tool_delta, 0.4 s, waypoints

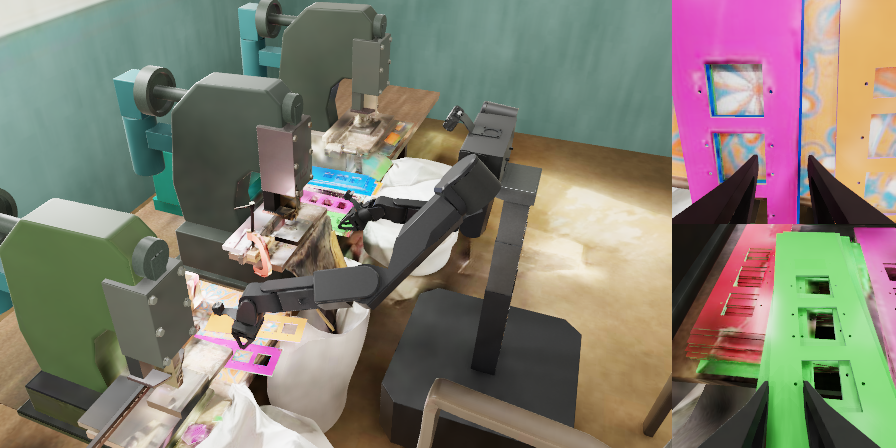R 23 1196 1745, -79 58 22, 29 3 96, 27. L -256 1216 1193, -21 98 3, 23 2 97, 38. Camera 1246, 0 56 83, 100 0 0

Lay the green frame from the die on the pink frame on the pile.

R515576369535503474473 L471503420502510493501
